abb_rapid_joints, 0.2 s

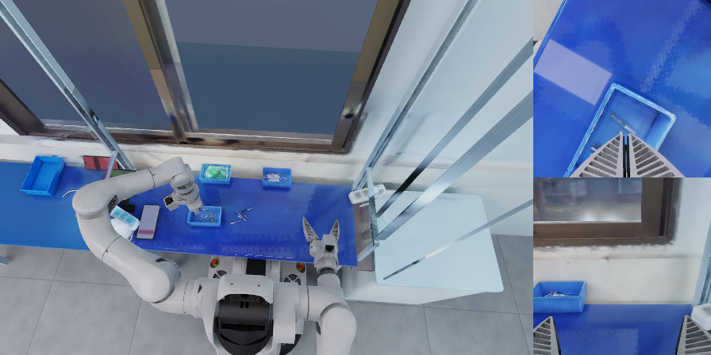R joints -144 4 8 -166 5 -25 7, 349 -255 196, 92 1 -39, 0 -100 -2, 119. L joints -42 61 127 -120 105 -69 14, 405 269 88, 0 -1 -100, 88 48 0, 2. Camera -99 -42 1415, 46 1 -89, 5 -100 1
T_ROB_R: MoveAbsJ [-144.2,4.4,8.2,-165.8,4.9,-24.6,7.1], vmax, fine, tool0;
T_ROB_R: g_MoveTo 119.1;
T_ROB_L: MoveAbsJ [-42.2,60.9,127.4,-119.8,104.6,-68.6,14.4], vmax, fine, tool0;
T_ROB_L: g_MoveTo 2.1;

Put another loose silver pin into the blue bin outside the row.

T_ROB_L: MoveAbsJ [-38.6,60.0,127.9,-118.2,105.0,-65.9,12.0], vmax, fine, tool0;
T_ROB_L: g_MoveTo 0.0;
